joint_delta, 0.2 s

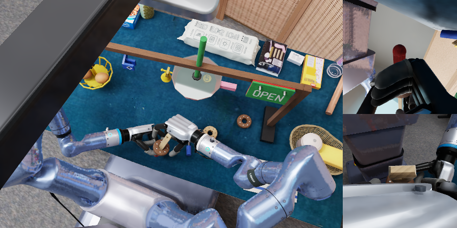R joints 58 -70 -2 -106 -104 48 28, 227 -21 156, -64 40 -65, 44 89 10, 72, tips -23 61 137, -29 151 136, -29 83 76, -47 87 73, -63 88 64. L joints -54 -99 21 -106 64 74 -34, 212 -8 100, -42 -91 7, 87 -42 -26, 18, tips 32 88 132, 37 126 130, 36 85 76, 53 87 71, 70 91 66. Camera 21 -129 1083, 32 13 -94, 36 -93 0

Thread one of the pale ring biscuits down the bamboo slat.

R507510491527473519548508t500500500i500500500 L500500500500500500500482t500500500i500501500
